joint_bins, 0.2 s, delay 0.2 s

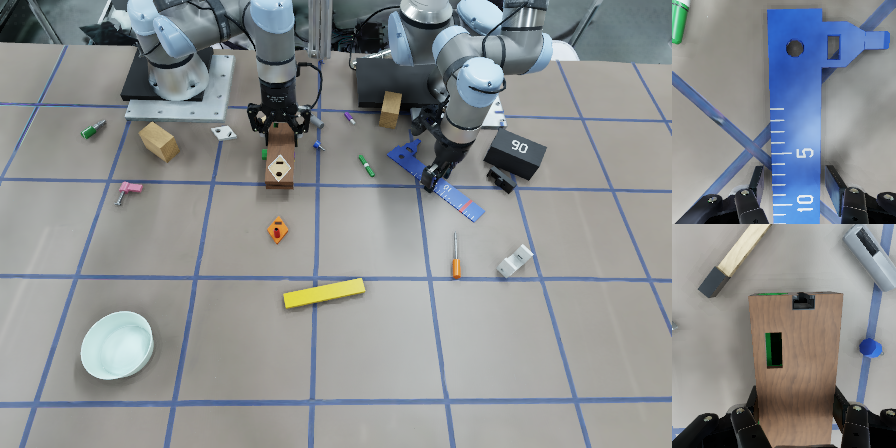R joints 125 -93 146 -152 -96 -145, 226 -86 50, 18 0 -98, 0 100 0, 63. L joints -82 -88 -150 -31 90 146, 306 284 12, 0 0 -100, -69 72 0, 58. Camera 891 -2 803, -51 5 -86, 1 100 5

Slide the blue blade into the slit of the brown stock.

128 128 128 128 128 128 69 128 128 128 128 128 128 170
